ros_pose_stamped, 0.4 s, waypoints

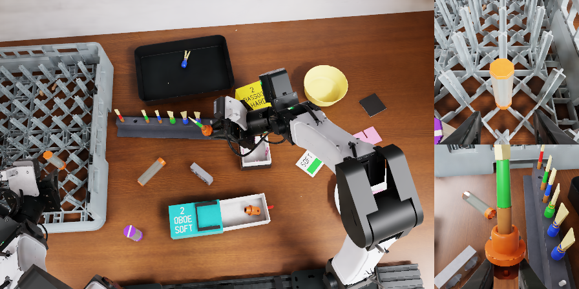R 358 -1 127, 7 88 -48, 100 -8 -1, 19. L 291 401 107, 85 -3 -53, -2 -100 2, 39. Camera 21 11 915, 36 -2 -93, -8 -100 -1
right_pose: {position: {x: 0.3577, y: -0.0006, z: 0.1275}, orientation: {x: -0.635, y: -0.580, z: -0.373, w: 0.350}}
right_gripper: {position: 0.0192}
left_pose: {position: {x: 0.2911, y: 0.4011, z: 0.1074}, orientation: {x: 0.874, y: -0.003, z: 0.486, w: 0.015}}
left_gripper: {position: 0.0389}

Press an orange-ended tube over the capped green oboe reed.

right_pose: {position: {x: 0.3576, y: -0.0006, z: 0.1274}, orientation: {x: -0.635, y: -0.579, z: -0.373, w: 0.348}}
right_gripper: {position: 0.0143}
left_pose: {position: {x: 0.2981, y: 0.4050, z: 0.1171}, orientation: {x: 0.868, y: -0.007, z: 0.497, w: 0.006}}
left_gripper: {position: 0.0387}
